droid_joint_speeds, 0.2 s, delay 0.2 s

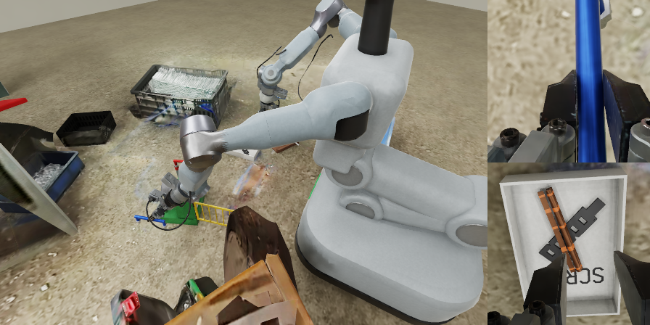R joints 31 37 -102 103 -46 26 -39, 432 -264 239, 17 2 -99, -11 99 0, 28. L joints -17 -54 115 -72 -130 -15 -40, 592 443 160, 58 42 -69, 29 -91 -31, 14. Camera -36 773 1090, 34 -62 -71, -88 -48 0

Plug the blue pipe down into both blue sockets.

[0.00, 0.00, 0.00, 0.00, 0.00, 0.00, 0.00, 0.73, -0.16, 0.05, 0.01, -0.21, 0.00, 0.02, -0.12, 1.00]
